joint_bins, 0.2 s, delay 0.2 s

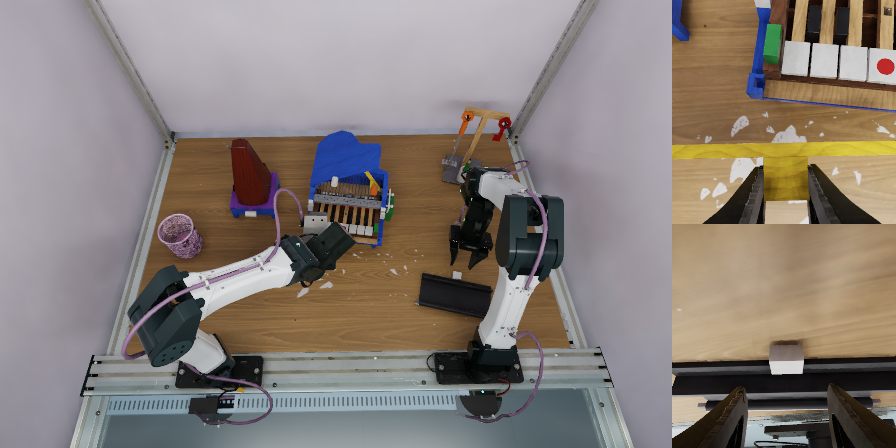R joints -3 117 79 -80 -5 10, 257 -304 45, -47 12 -88, -26 -97 0, 42. L joints -54 88 59 -38 -30 -46, 270 80 119, 61 2 -79, -1 -100 -4, 21. Camera -146 26 968, 50 0 -87, -1 -100 -1

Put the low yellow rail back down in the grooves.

128 128 128 128 128 128 120 127 136 133 133 130 133 1
